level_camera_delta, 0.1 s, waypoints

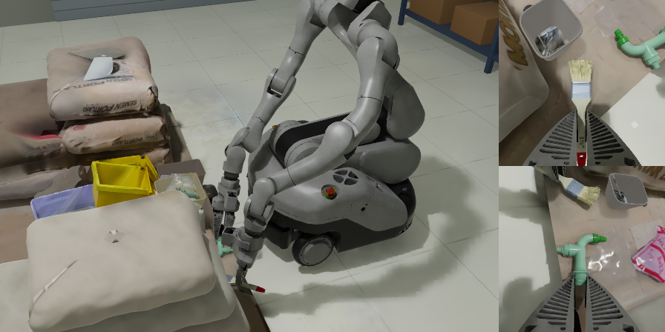R -113 1329 1456, -18 91 -36, -96 -24 -12, 18. L -31 1326 1234, -17 98 2, 37 4 93, 14. Camera 1320, 0 56 83, 100 0 0

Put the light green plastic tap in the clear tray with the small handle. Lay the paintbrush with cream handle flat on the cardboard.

R500500500500500500482 L498501510501496499486
